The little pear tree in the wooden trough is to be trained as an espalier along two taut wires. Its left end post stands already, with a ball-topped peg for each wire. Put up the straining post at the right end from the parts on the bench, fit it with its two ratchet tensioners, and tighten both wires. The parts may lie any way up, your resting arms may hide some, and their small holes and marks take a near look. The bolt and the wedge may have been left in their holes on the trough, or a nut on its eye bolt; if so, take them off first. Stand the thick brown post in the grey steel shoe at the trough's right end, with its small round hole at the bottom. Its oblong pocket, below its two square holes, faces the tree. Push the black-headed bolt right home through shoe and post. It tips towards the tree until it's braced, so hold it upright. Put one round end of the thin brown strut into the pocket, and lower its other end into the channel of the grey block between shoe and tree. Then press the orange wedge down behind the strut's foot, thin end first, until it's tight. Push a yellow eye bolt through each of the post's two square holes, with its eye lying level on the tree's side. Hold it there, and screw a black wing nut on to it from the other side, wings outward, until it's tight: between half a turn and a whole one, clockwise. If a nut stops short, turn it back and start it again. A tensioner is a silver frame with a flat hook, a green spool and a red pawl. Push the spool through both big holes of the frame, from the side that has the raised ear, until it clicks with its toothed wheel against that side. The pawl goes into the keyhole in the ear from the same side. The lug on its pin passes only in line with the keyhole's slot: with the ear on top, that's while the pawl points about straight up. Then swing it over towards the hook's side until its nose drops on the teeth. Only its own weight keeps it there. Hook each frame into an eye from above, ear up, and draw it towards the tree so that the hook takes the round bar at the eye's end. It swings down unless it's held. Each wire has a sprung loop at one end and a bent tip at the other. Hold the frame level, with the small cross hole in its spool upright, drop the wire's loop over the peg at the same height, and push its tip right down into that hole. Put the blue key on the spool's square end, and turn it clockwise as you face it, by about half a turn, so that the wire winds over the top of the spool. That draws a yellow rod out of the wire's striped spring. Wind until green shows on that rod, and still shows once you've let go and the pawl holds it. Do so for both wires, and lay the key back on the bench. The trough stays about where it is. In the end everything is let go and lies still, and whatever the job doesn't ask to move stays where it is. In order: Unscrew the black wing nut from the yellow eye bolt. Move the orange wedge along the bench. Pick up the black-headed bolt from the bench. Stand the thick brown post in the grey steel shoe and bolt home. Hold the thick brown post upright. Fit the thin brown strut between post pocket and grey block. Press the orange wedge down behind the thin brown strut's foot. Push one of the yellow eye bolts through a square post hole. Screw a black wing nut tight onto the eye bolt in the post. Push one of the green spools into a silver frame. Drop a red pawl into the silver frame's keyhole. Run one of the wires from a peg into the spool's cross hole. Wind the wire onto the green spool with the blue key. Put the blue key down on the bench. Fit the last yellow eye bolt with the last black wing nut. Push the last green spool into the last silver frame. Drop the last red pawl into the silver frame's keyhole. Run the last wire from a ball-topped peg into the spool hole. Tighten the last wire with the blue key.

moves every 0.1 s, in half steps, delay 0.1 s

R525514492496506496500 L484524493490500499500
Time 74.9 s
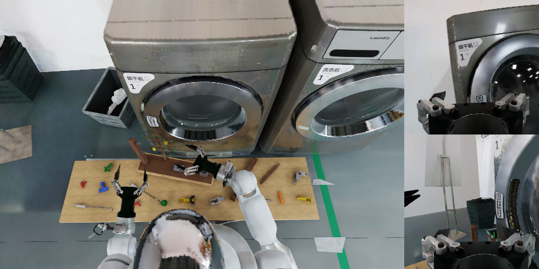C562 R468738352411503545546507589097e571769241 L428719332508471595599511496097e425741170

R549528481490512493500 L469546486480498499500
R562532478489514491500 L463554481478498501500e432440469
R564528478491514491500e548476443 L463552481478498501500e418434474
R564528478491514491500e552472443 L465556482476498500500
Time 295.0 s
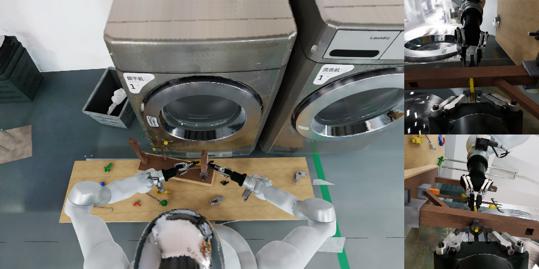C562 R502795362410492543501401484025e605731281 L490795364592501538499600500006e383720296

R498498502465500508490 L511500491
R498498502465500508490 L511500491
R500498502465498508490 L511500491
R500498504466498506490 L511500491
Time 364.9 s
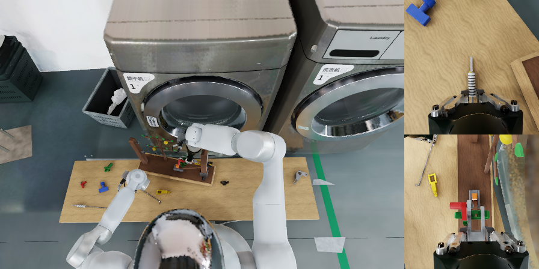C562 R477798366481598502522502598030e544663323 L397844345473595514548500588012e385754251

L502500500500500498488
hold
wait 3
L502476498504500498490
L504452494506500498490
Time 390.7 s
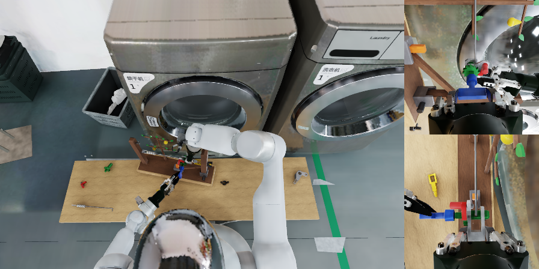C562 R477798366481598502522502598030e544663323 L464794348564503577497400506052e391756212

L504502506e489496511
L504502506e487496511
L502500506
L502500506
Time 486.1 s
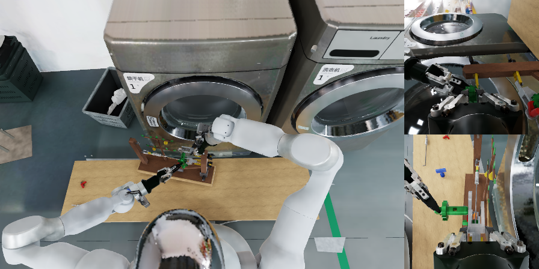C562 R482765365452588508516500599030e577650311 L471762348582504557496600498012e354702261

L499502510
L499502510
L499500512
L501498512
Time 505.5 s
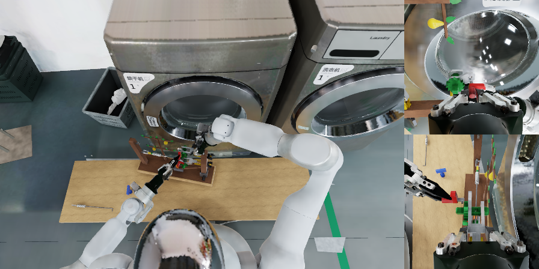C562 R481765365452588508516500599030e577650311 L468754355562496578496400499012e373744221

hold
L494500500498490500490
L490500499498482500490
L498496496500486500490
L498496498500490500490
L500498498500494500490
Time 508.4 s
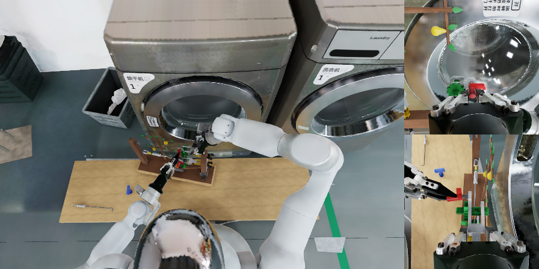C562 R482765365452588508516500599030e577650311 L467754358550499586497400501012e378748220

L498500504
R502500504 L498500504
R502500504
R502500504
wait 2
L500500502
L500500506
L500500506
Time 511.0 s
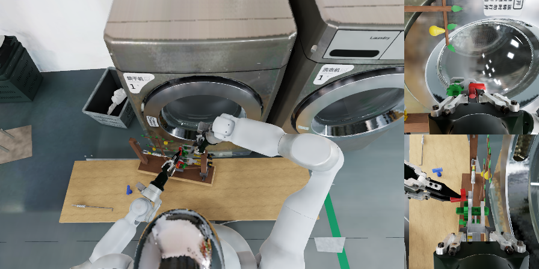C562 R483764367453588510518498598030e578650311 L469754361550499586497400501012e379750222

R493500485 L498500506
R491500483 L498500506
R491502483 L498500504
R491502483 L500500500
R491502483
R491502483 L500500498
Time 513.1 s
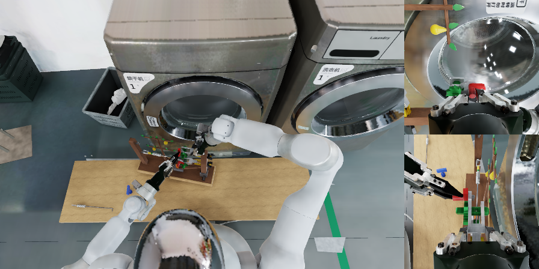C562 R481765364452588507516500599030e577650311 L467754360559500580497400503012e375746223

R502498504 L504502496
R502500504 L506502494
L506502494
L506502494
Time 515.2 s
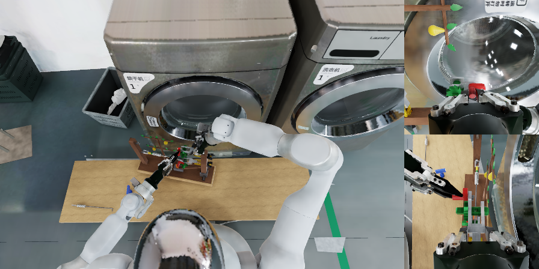C562 R481764365452588508516500599030e577650311 L467754361561501580498400503012e373745225

R502502496 L493492514
R502502496 L493492512
R500502494 L491492511
R500502494 L491492509
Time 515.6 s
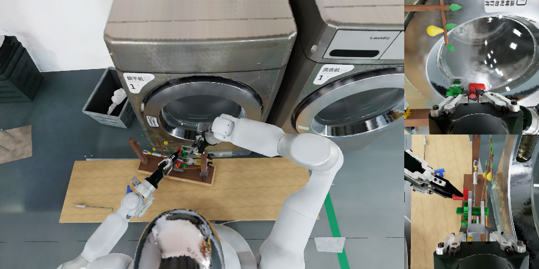C562 R482764366453588509517499599030e577650311 L467754361561501579498400502012e374746225

R498502494 L491492509
R498502494 L491492509
R498500494 L489492509
R498500494 L489492509
R498502496 L489492511
R498502496 L488494505
R498500496 L486494499
R498500496 L486494499
L488492505505496516490
R500500504 L489492509508496533490
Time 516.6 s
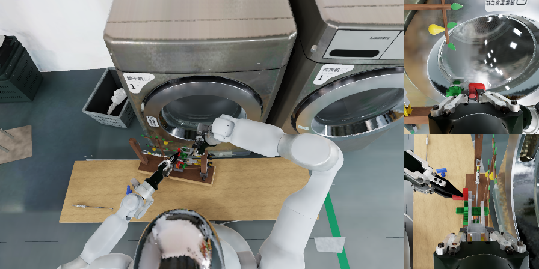C562 R481765364452588507516500599030e577650311 L467754360561502579500400502012e373744225

R502498506 L491488509510498537490
R502498504 L491488507510498535490
L491488507510498535490
L493488508510498537490
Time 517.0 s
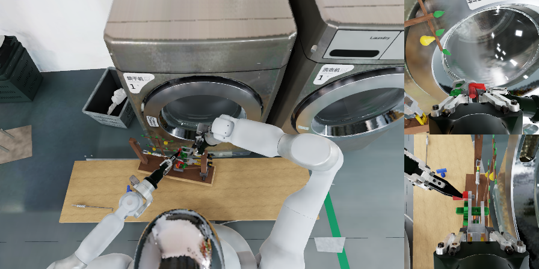C562 R481765364452588508516500599030e577650311 L467754360559515580530405496012e368740229

L493488508510498537490
L495488508510498535490e495494520
L495488508510498535490e499498522
L495488508510498535490
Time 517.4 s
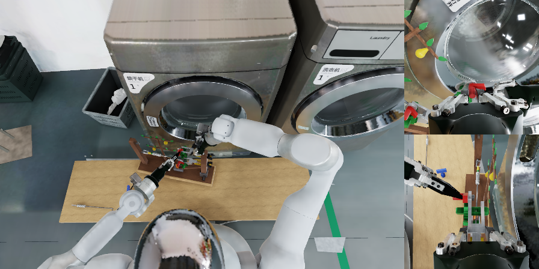C562 R481765364452588508516500599030e577650311 L467754360553526581555417491012e366737233

L497488508510500537490
L498488506510500537490
L498488506510500535490
L500488506510500535490
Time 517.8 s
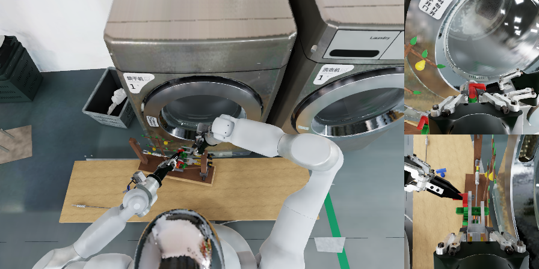C562 R481764365452588508516500599030e577650311 L468754360546535582573433487012e366737239

L500488506510498535490
L500488506510498533490
L500488506510500535490
L502490506510500535490
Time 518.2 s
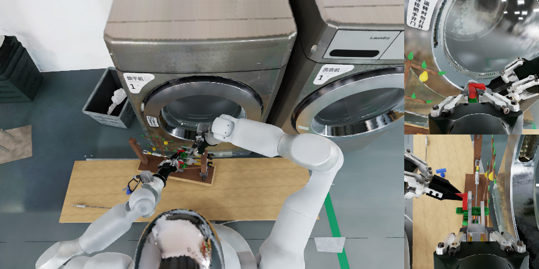C562 R481764365452588508516500599030e577650311 L468754360534542584590460484012e369740246

L502490506510500533490e526522534
L502490504510500533490
L502490504505500518490
L502490504
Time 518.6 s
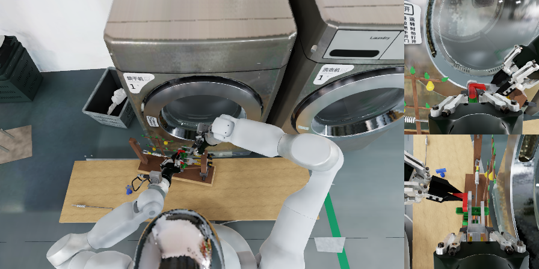C562 R482764365452588508516500599030e577650311 L468754360525545586596480482012e372743252

L500490506
L500490506
L500490506
L500490506
L500490504
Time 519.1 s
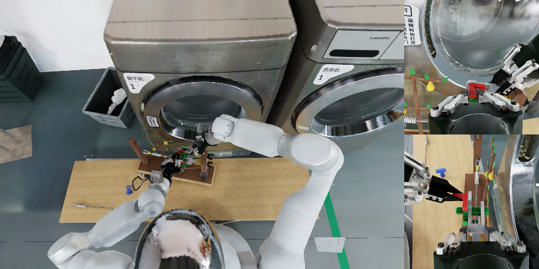C562 R482764365452588508516500599030e577650311 L468754360525545586597481482012e373743253

L500492504
L500492504
L502494502
L500496502
hold
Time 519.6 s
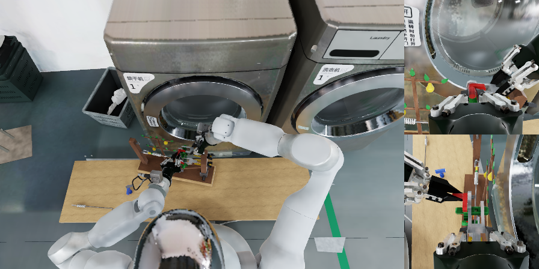C562 R482764365452588508516500599030e577650311 L468753360525545586596481482012e373743253

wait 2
L500498502502500500514
L500498502502500500514
L498502498500500500511
R496498498 L498508498
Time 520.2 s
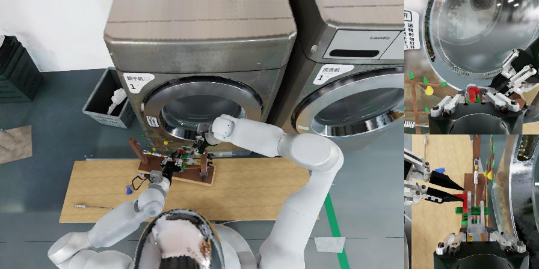C562 R482765364453588507516500599030e577650311 L468752361525543587596481482024e373743253

R498496506 L500510496
R498496506 L500510496
R500496504 L500508498
R500498504 L495496484
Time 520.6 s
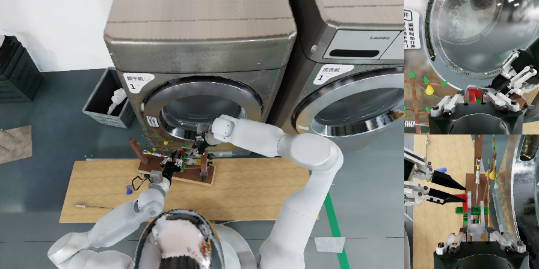C562 R482765364453588507516500599030e577650311 L468752361525543587596481482025e372743253

L490488471
L494484474
L495486480
L495488482
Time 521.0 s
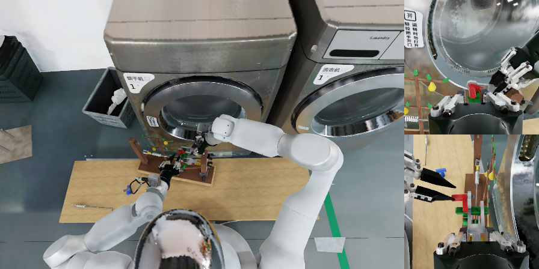C562 R482765365452588508516500599030e577650311 L467751356525544586596481482025e370741250

L495488484e486482501
L497490486e486482503
L499490488
L499490486
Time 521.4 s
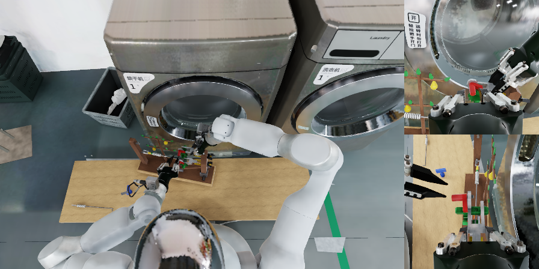C562 R482765365452588508516500599030e577650311 L466749353525544586596481482025e368738250

L497492486
L497494490
L498496496
hold
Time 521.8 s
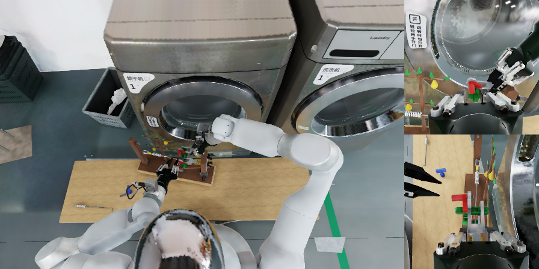C562 R482765365452588508516500599030e577650311 L465748351525544586596481482025e367737249

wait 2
R500502500510500499490
R502504502518502497490
R501506492518502495490
R500506494518500495490e495480492
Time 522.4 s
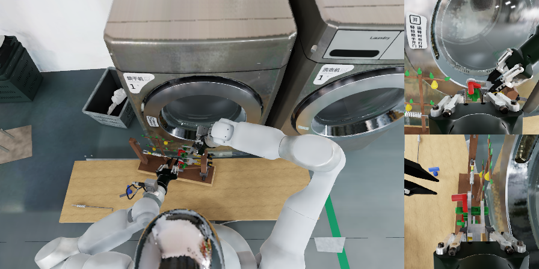C562 R482765367455587519518488598030e578649310 L465748351525543586596481482025e367737249

R501506492516500495490e490478493
R505510492512500495490
R503512490
R502510494
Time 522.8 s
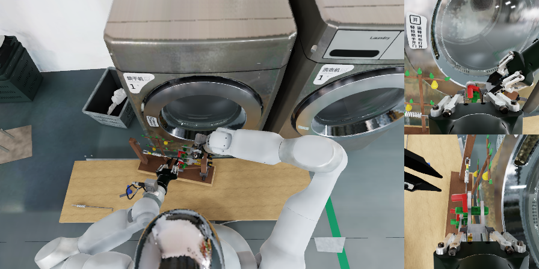C562 R482766366456586526518479596030e578647309 L465748351525543586596481482025e367737249

R502508498
R502508498e484488501
R500508498e482486501
R504508500
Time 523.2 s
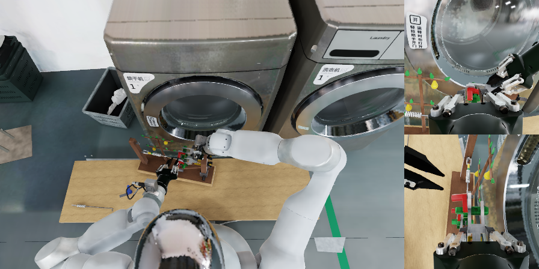C562 R481767366456586527517479596030e576646309 L465748351525543586596481482025e367737249

R504506500
R500500500
hold
hold
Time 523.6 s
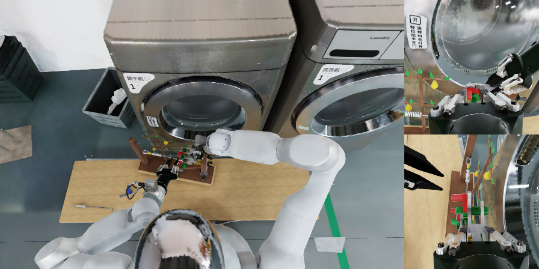C562 R481767366456586527518479596030e575645309 L465748351525543586596481482025e367737249

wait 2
R500502496
R500502494
R499502492
R499504490
R499506490496500502490
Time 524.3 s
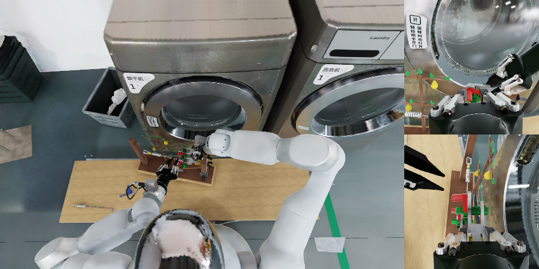C562 R481767366457586527518479596030e575645309 L465748351525543586596481482025e367737249

R499506490494500502490
R500508496488500503490
R502510498484500503490
R504510502482500503490
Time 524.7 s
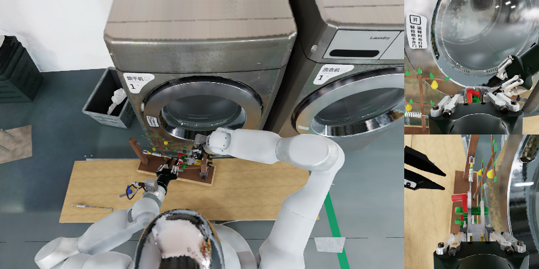C562 R481769365455587521518485597030e575646310 L465748351525543586596481482025e367737249

R504508502482500503490
R504506504484500503490
R502506506486500503490
R502506506492500501490e486500505
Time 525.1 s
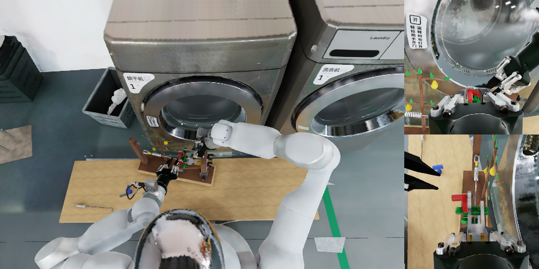C562 R482770364453588510517498598030e574648312 L465748351525543586596481482025e367737249

R502506504e488496503
R504506500
R502508498
R502506498
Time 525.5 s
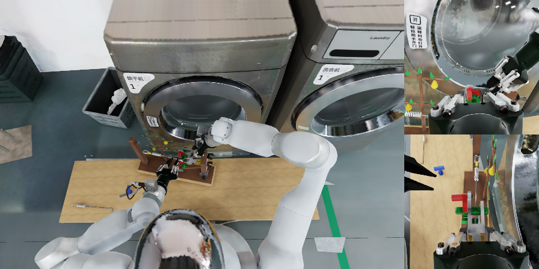C562 R481770365453588508517500598030e572648312 L465748351525543586596481482025e367737249

R502506498
R502506498
R502506498
R502506498
R502506496
R502506496
R504506496
R502504498
R500500498
R496500498
R492500499
R490500499
R490500501
R490500501
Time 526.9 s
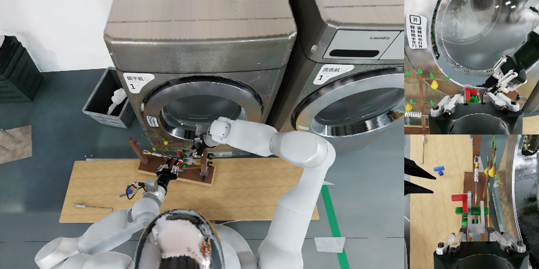C562 R480770365453588508517500598030e571648313 L465748351525543586596481482025e367737249

R490500501
R490500501
R490500501
R490500499
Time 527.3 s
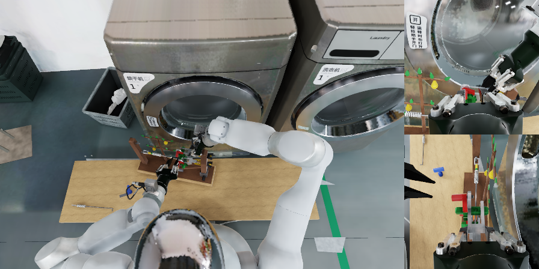C562 R479770366453588508517500598030e570649313 L465748351525543586596481482025e367737249

R488500497
R490500497
R490500495
R490500493
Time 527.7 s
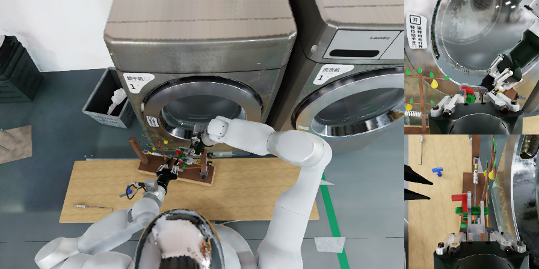C562 R478770367454588508518500598030e569649314 L465748351525543586596481482025e367737249

R500500500500500500490
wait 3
L477514514496492500500
R498500496 L454528529492486501500
R498500496 L446534534492484501500
R498500496 L444532534494484502500
R498500496 L440536532494484502500
